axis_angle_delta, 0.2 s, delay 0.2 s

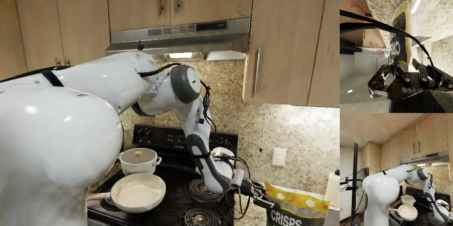R 666 -313 134, 24 -90 -37, 97 26 0, 59. Camera -89 -262 640, 84 50 -21, 51 -86 0

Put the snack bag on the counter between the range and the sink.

position: -0.1 0.1 -0.2; rotation: 0.87 0.49 -0.11 0.7; gripper: 8.3
